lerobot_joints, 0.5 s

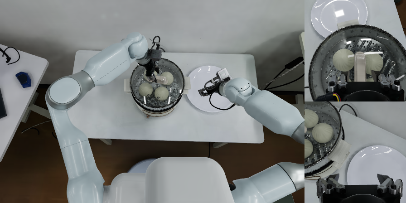R joints 58 29 -106 107 109 -39 12, 525 -241 251, 40 22 -89, 49 -87 0, 90. L joints -42 -71 88 -67 -48 24 64, 568 11 271, -5 -30 -95, -98 17 -1, 53. Camera 76 22 1345, 32 1 -95, 2 -100 -1
{"right_j1.pos": 58.0, "right_j2.pos": 29.4, "right_j3.pos": -106.0, "right_j4.pos": 106.5, "right_j5.pos": 108.6, "right_j6.pos": -38.9, "right_j7.pos": 11.9, "right_grip.pos": 100, "left_j1.pos": -42.3, "left_j2.pos": -70.5, "left_j3.pos": 87.7, "left_j4.pos": -66.8, "left_j5.pos": -47.7, "left_j6.pos": 23.8, "left_j7.pos": 64.0, "left_grip.pos": 60}

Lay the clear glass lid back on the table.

{"right_j1.pos": 58.0, "right_j2.pos": 29.4, "right_j3.pos": -106.0, "right_j4.pos": 106.5, "right_j5.pos": 108.6, "right_j6.pos": -38.9, "right_j7.pos": 11.9, "right_grip.pos": 100, "left_j1.pos": -43.9, "left_j2.pos": -70.1, "left_j3.pos": 87.6, "left_j4.pos": -66.8, "left_j5.pos": -47.7, "left_j6.pos": 24.0, "left_j7.pos": 65.9, "left_grip.pos": 61}
